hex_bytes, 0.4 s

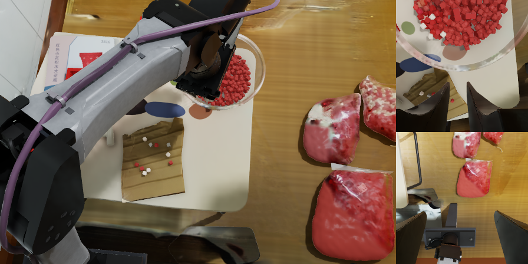R 287 413 200, 4 88 47, 100 -1 -7, 87. L -20 635 283, 11 96 25, 92 0 -39, 21. Camera 737, -4 95 31, 100 4 0

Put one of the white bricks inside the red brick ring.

8008008008008008000003C57309427EE7D286DC65
